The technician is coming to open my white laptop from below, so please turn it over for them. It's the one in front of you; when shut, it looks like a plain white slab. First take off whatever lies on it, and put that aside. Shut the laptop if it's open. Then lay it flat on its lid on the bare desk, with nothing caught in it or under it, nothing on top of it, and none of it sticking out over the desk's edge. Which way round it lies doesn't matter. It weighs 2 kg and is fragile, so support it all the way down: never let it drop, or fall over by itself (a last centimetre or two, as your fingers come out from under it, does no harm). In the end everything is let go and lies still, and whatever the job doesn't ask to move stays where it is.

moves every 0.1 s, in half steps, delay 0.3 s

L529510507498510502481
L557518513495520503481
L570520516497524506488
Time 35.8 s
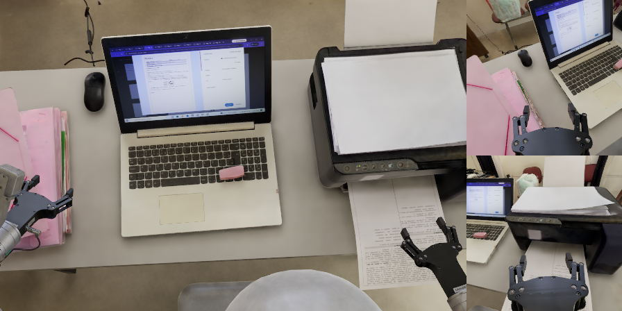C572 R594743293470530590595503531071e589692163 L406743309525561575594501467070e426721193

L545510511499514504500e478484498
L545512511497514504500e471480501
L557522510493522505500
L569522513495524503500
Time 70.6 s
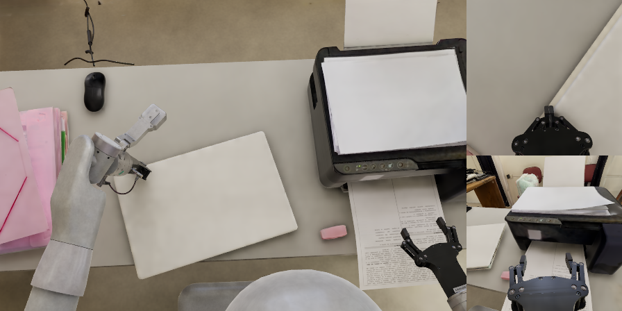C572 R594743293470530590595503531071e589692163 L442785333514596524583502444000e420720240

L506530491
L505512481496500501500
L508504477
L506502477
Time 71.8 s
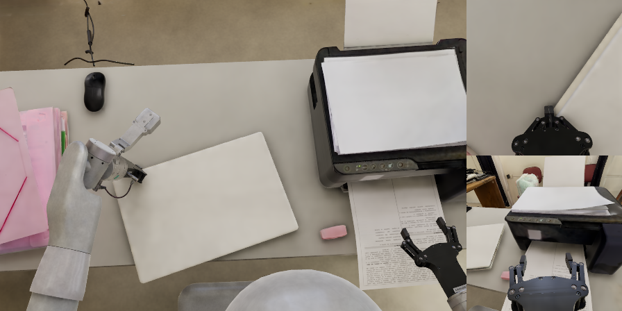C572 R594743293470530590595503531071e589692163 L439788332513596525584503445000e420721237

L512494488502510500500
L503472517513516504500
L503444517523520508500
L495426505527520511500
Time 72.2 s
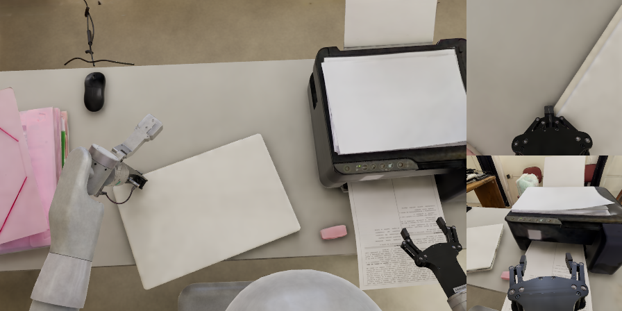C572 R594743293470530590595503531071e589692163 L440788328512596525583503445000e420722235

L496456497515512507500
L496490497
L498504498
hold
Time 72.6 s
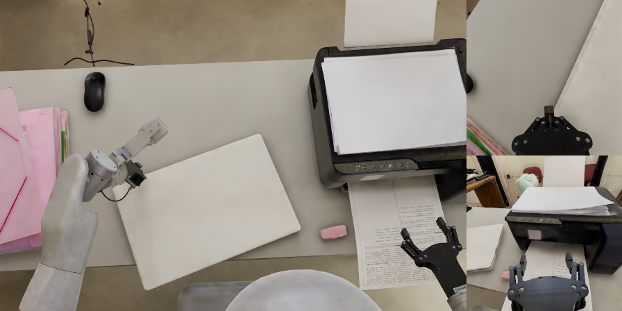C572 R594743293470530590595503531071e589692163 L441776331512592537574516435000e416720230

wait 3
L488498472510508504540
L479496444519516507540
L480502440515512507540
L482502440513512506540
L478498436519516507529
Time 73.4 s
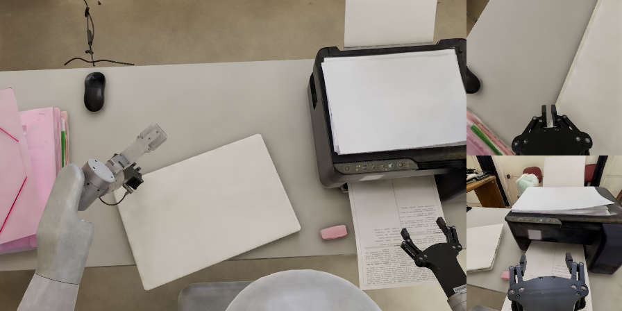C572 R594743293470530590595503531071e589692163 L439775328512590543570523433019e415719223

L480502440515514507515
L478504436513512506500
L476498435519516507500
L480504440513512506500
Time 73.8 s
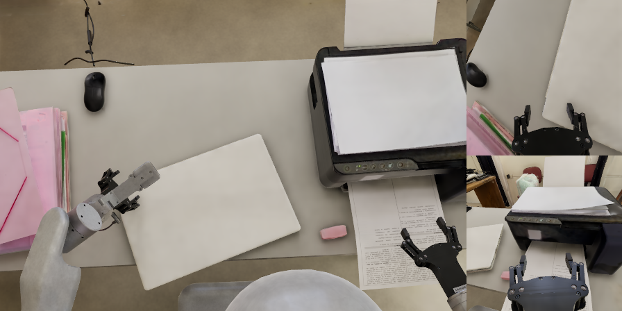C572 R594743293470530590595503531071e589692163 L435774316513584553561535429068e413715204

L480504438513512506500
L479498434519516507500
L478504438513512504500
L478504438513512504500
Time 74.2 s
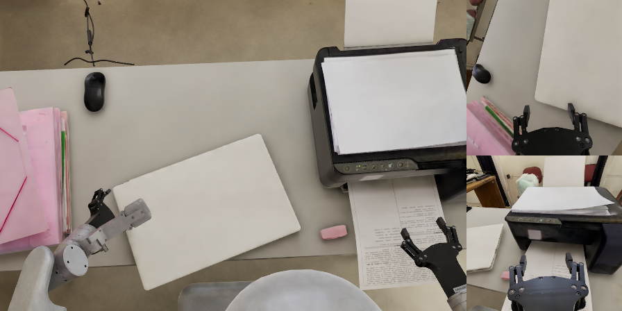C572 R594743293470530590595503531071e589692163 L432774306515578561553546429069e414708189

L472500435519514507500
L476506439513510506500
L480508438515512509500
L483504432523516510500
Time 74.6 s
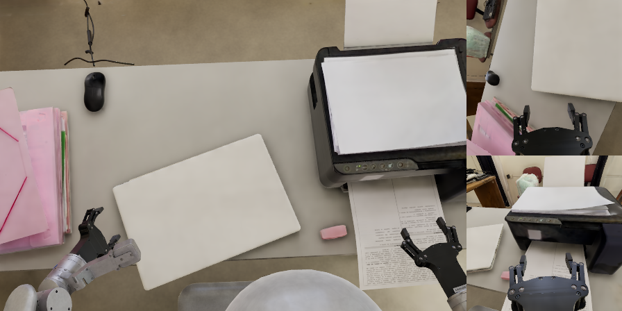C572 R594743293470530590595503531071e589692163 L428772296520569570542558431069e418699175

L487510445513510504500
L497512447515508507500
L506508442524514512500
L519524432525514510500
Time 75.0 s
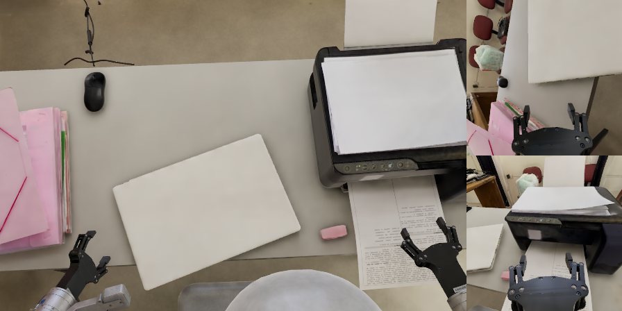C572 R594743293470530590595503531071e589692163 L424772282525558578530572437069e424692166

L532528440529514511500
L544532453527510511500
L551530464525508510500
L538522478519504507500
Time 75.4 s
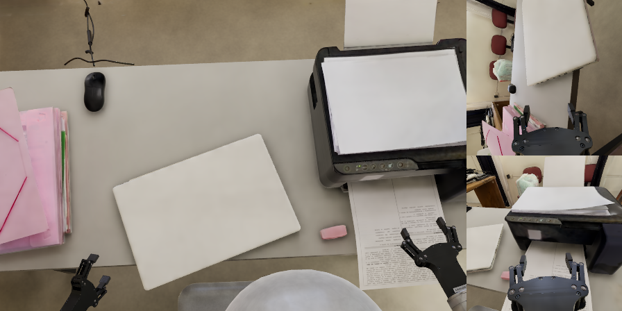C572 R594743293470530590595503531071e589692163 L427774270529545584516585449069e431691162

L540524478517504507500
L546524477521506510500
L544526477519506507500
L524516490510502504500
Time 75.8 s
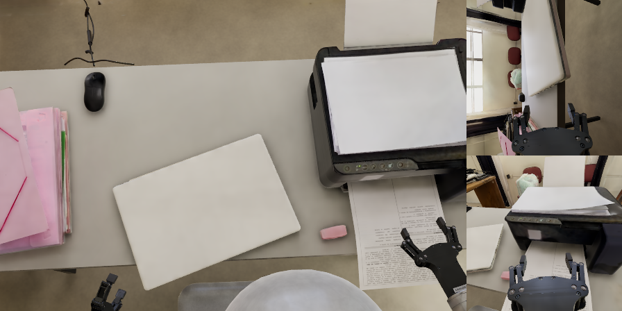C572 R594743293470530590595503531071e589692163 L436779263532532589507593464069e438696161

L519512493508502503500
L522512491509502506500
L522514491509502506500
L519510493508502503500
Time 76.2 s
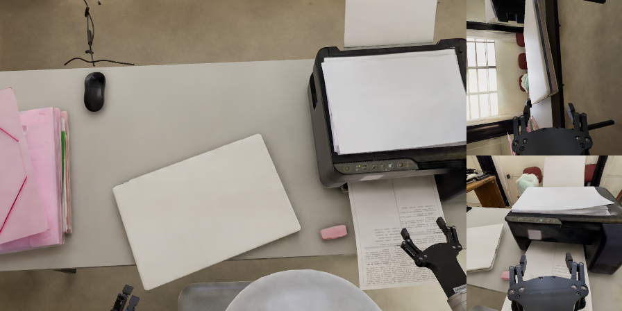C572 R594743293470530590595503531071e589692163 L444783259534524591501597475069e440700162

L515508494506502501500
L511508496506502503500
L509506497
L510504500504500501500
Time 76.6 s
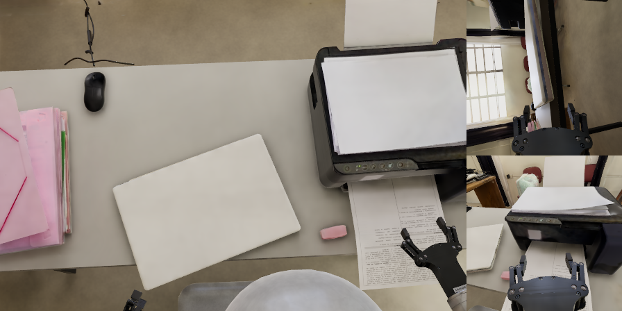C572 R594743293470530590595503531071e589692163 L448785256535519592497598480069e441702163

L511504498504502501500
L509506497504502503500
L506506499
L504504501
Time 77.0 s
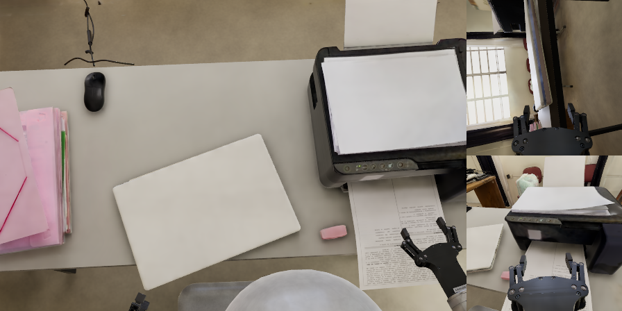C572 R594743293470530590595503531071e589692163 L450786255536517592496599483069e441704164

hold
hold
hold
hold
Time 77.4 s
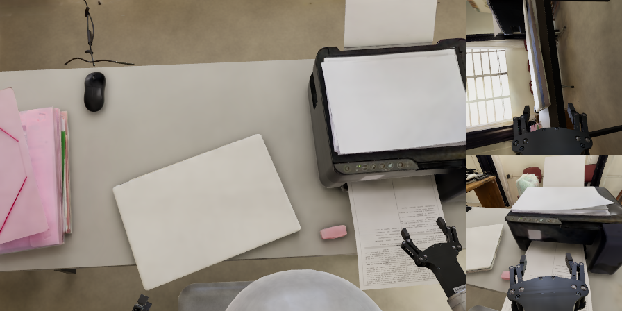C572 R594743293470530590595503531071e589692163 L451787255536516592495599485069e442705165

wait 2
L508500524509500497500
L515502541513500494500
L517502545513500496500
L510502524506500499500
L507500519505500497500
L507502519507500497500
L508500524507500497500
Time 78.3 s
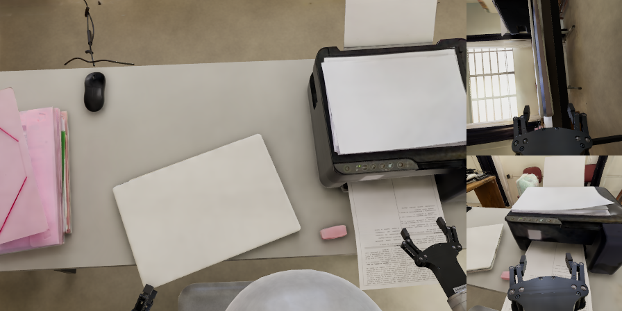C572 R594743293470530590595503531071e589692163 L453787261536509593497600492069e442710168

L507502517504500499500
L506500513504500499500
L504500511
L504500511502500498500
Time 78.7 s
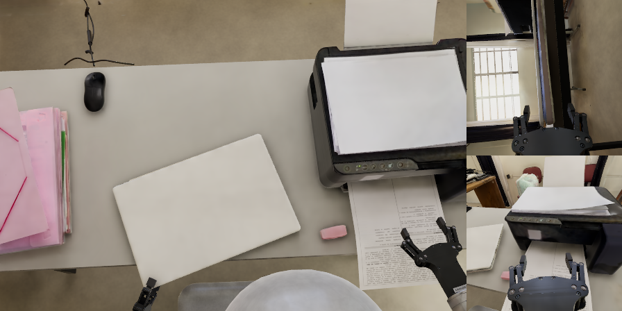C572 R594743293470530590595503531071e589692163 L455787266537504593499600496069e443713172

L504502511
L502502511504500499500
L503500509
L501500506
